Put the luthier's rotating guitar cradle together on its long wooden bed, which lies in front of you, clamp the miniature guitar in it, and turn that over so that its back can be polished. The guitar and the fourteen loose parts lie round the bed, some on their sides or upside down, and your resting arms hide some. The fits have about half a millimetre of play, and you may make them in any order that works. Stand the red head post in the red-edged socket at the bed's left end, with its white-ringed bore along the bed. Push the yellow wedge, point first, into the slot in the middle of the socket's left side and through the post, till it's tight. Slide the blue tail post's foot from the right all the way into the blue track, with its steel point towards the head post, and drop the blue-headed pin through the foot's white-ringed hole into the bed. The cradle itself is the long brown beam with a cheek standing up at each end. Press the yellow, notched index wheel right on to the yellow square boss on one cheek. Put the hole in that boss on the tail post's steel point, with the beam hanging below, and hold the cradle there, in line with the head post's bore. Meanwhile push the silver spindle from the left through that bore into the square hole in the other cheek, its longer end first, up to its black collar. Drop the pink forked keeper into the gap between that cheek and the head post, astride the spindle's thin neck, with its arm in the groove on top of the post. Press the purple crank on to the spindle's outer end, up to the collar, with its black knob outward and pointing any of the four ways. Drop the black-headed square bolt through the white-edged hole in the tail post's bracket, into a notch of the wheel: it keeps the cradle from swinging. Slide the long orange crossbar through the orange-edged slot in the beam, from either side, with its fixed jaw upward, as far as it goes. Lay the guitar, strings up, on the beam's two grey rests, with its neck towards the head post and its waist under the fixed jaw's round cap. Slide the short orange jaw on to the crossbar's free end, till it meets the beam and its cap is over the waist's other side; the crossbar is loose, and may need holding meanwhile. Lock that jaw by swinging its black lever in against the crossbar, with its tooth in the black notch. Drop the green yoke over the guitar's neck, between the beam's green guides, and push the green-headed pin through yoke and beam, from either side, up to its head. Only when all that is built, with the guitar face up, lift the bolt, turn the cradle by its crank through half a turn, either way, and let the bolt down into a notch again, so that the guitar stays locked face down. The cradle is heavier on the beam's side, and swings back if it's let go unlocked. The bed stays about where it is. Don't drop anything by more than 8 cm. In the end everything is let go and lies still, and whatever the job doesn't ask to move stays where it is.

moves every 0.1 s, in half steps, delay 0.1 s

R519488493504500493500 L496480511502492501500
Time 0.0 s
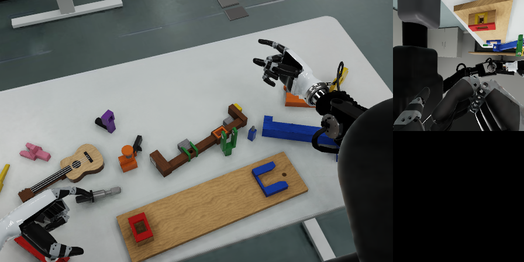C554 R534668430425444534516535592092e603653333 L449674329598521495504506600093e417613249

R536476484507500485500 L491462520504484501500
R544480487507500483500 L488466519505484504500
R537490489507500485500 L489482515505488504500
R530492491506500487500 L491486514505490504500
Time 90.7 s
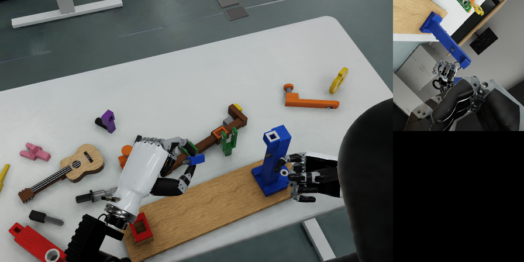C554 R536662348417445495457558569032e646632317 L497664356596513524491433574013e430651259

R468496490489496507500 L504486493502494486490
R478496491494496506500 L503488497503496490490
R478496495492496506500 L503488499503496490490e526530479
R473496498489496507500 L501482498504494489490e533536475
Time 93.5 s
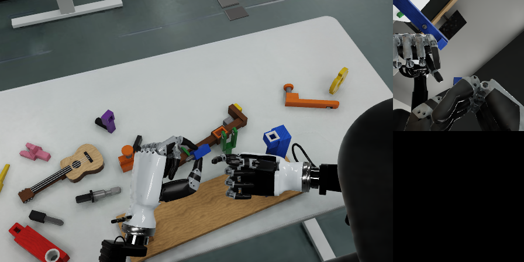C554 R509661353429430511440568543033e625649328 L499653353591481536461434564013e453669246

R490498505
R490496505
R490494505497498501500
R491496501
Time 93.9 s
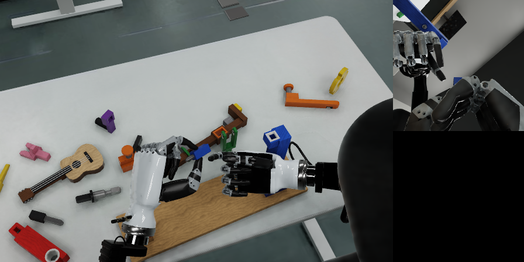C554 R507661355429430512440568542033e623650329 L499653353591481536461434564013e453669246

R496496501
hold
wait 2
R494494500
R489490501502500501500
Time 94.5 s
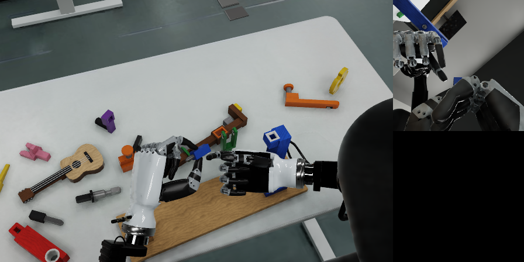C554 R506660355430430512439568541033e622650329 L499653353591481536461434564013e453669246

R487490500
R489490501
R489490501502502501500
R489488501
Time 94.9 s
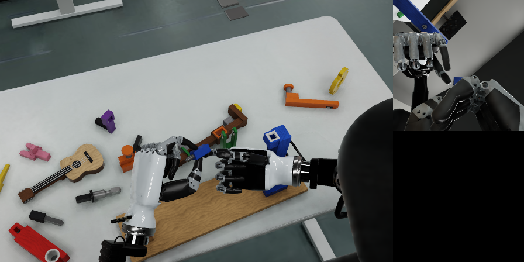C554 R504658356430430512440567542033e621650330 L499653353591481536461434564013e453669246

R488488498
R490488499
R488488498502500501500
R487488500
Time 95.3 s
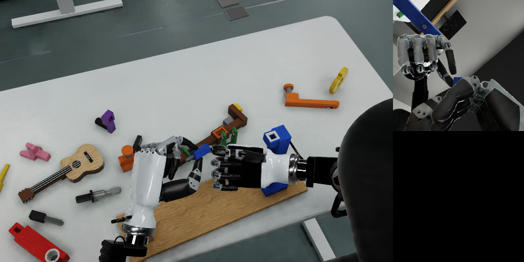C554 R503657356430430512440567543033e620650331 L499653353591481536461434564013e453669246

R487488500
R489490501502502501500
R494494500
R499496497
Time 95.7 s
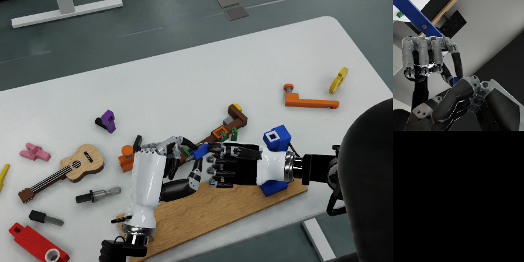C554 R501655356430429512440567544033e618650331 L499653353591481536461434564013e453669246

hold
hold
hold
R500500500500500500465
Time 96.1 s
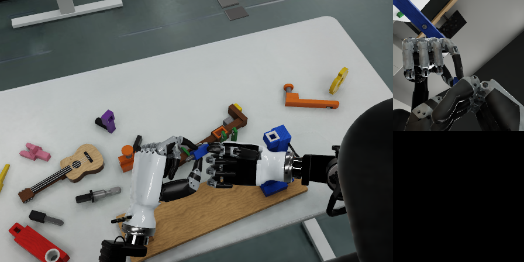C554 R501654356430429511440566544033e618650331 L499653353591481536461434564013e453669246

R500500500500500500465
R500502500500500500491
R500502500500500500491
R500502500500500500491
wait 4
L500498500500500500540
L500498500500500500540
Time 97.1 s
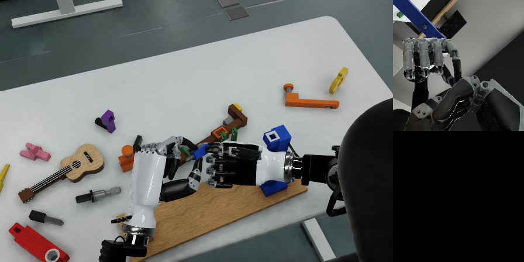C554 R501654356431429511439566544014e618650331 L499653353591481536461434564017e453669246

L500500500500500500537
L499502502500498500518
L499502502500498500509
hold
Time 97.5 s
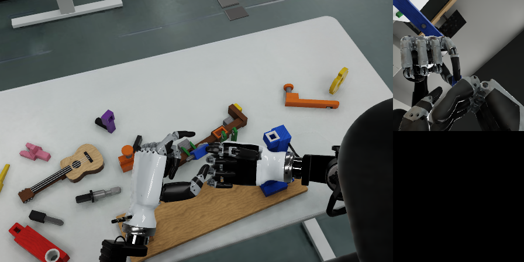C554 R501655356431429512440566544013e618650331 L499652353591481536461434564056e453669246

hold
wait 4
L489502496
L477502493
L471504491499500504500
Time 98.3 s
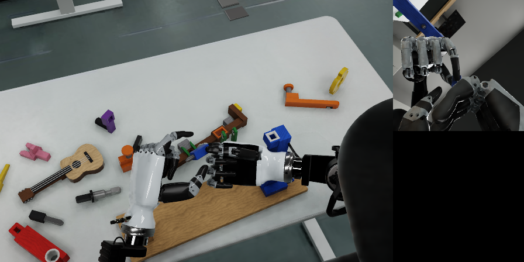C554 R501655356431429511440566544013e618650331 L498653353591480537460434564056e453669245

L477504493
R502498492507500498491 L480504491
R506498487513500498491 L476506488
R511498487515500499491 L473510487498502499500
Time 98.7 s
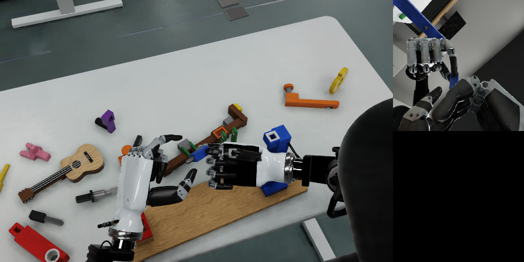C554 R501654354430429509440565546013e619649331 L493653351591482537461434564057e450668243

R512502487514500496491 L473510487
R509502492509500497491 L482508490
R511492493508500496491 L490508497498500506500
R516484490508500494491 L493506502496500511500
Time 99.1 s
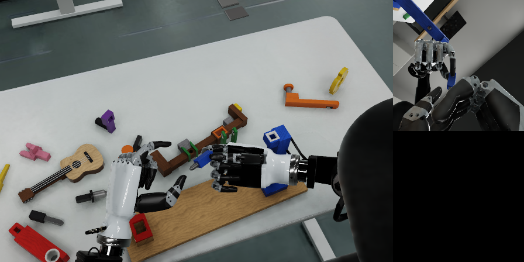C554 R503654352429430502441562552013e621648331 L489655349591482536461434565057e448666241

R519480487510498495491 L491504501496500513500
R518480489510498495491 L493500502498500514500
R518478491511500493491 L493502502498500514500
R518478491511500493491 L493500502496500511500
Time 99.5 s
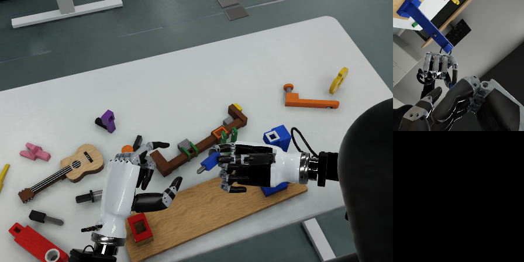C554 R506650349426433497443561555013e625644331 L487657350592491537467433567057e446664241

R521480494511498493491 L493502502496502513500
R524480497511496493491 L491504501497502516500
R525480500511498493491 L489504503497502516500
R523480499511498493491 L489504503495502515500
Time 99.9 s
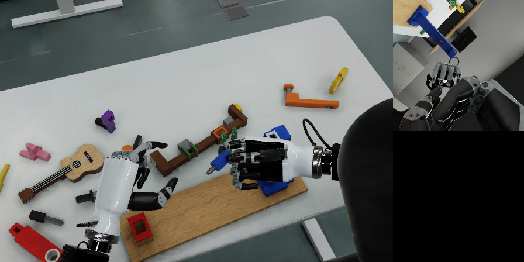C554 R510646347422438491445560558013e629639331 L486658350593501537473433569057e442662241

R523480499511498491491 L488504505495502515500
R516484501508498494491 L493502502499502510500
R520486504508498494491 L488504498498502512500
R524486503511496491491 L480512498495502515500
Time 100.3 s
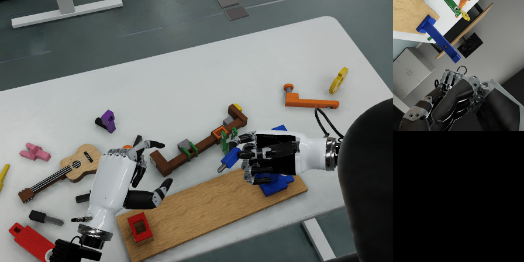C554 R514643347419443485447559561013e634633331 L484660351593510536480433571057e439659241

R528484505514496490491 L476514497495502517500
R528482505513498492491 L476514497495502517500
R524484503511498493491 L478512497495502515500
R522490503511498493491 L478514495498500514500
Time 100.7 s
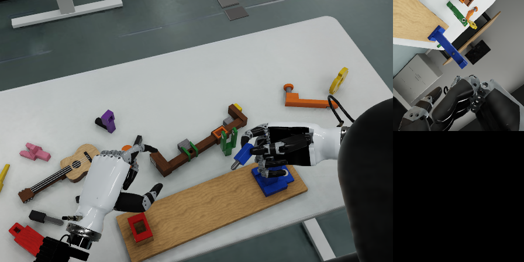C554 R519640347416449479449557564013e638627329 L480663350592521534488434574057e435655240

R522494503511498493491 L477516495497500516500
R522496503511498493491 L475518494495502515500e478474497
R523496501513498494491 L475516492495502515500
R523496501513498492491 L475514494497500516500
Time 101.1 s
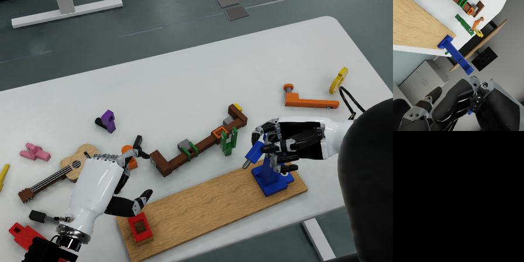C554 R523640347414456474451555568013e641623327 L475666349589531533495435576057e432652240

R518496502508498494491 L480512496496500511500
R518498502510498495491 L479514493496500511500
R521504500513500494491 L477516493496502513500
R523506501513500494491 L475516494495502515500
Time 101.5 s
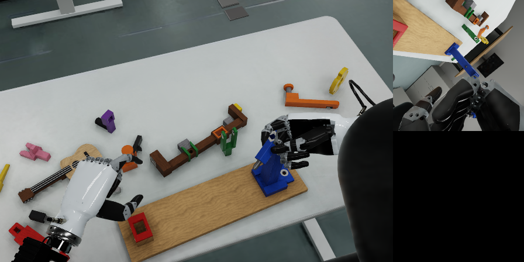C554 R527640347413462469453552571013e643620325 L471669348586539532500437578057e430648239

R523508501511500493491 L475516494495502517500
R525508502511500493491 L477514495495502515500
R517506499508498496491 L482510496497500510500
R516510503508498494491 L482510496498500512500
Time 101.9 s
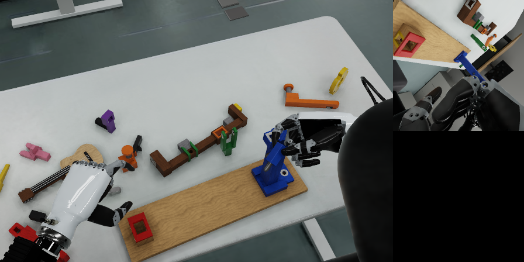C554 R531641347411469466454548575013e646617322 L467673346582549529507440580057e428645239

R520518504511500493491 L478512495495502515500
R523520507511500493491 L474514496495502515500e484472503
R522520503511498493491 L472514495495502515500
R521518507511500493491 L472512495497500516500
